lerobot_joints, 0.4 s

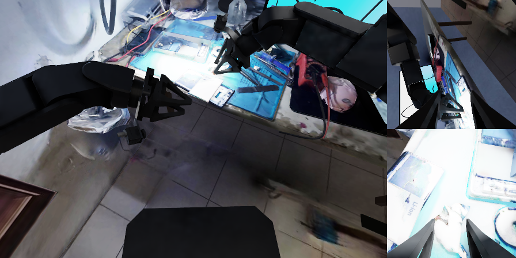R joints -66 27 72 -63 -65 48 44, 648 -59 17, 9 65 -75, 99 -15 -1, 41. L joints 46 -47 -61 115 -44 -25 36, 454 44 73, -1 -92 -40, 5 40 -92, 40. Torso joints 180. Base. Camera 219 23 374, 51 -1 -86, -2 -100 0
{"right_j1.pos": -65.9, "right_j2.pos": 27.4, "right_j3.pos": 71.5, "right_j4.pos": -63.0, "right_j5.pos": -64.5, "right_j6.pos": 48.5, "right_j7.pos": 43.8, "right_grip.pos": 41, "left_j1.pos": 46.5, "left_j2.pos": -47.0, "left_j3.pos": -61.4, "left_j4.pos": 115.4, "left_j5.pos": -43.6, "left_j6.pos": -24.7, "left_j7.pos": 36.3, "left_grip.pos": 40, "t1.pos": 180.0, "forward.pos": 0.0, "left.pos": 0.0, "turn_left.pos": 0.0}

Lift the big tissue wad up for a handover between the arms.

{"right_j1.pos": -65.7, "right_j2.pos": 27.6, "right_j3.pos": 71.4, "right_j4.pos": -63.8, "right_j5.pos": -64.0, "right_j6.pos": 47.8, "right_j7.pos": 43.6, "right_grip.pos": 41, "left_j1.pos": 46.5, "left_j2.pos": -47.0, "left_j3.pos": -61.4, "left_j4.pos": 115.4, "left_j5.pos": -43.6, "left_j6.pos": -24.7, "left_j7.pos": 36.3, "left_grip.pos": 40, "t1.pos": 180.0, "forward.pos": 0.0, "left.pos": 0.0, "turn_left.pos": 0.0}
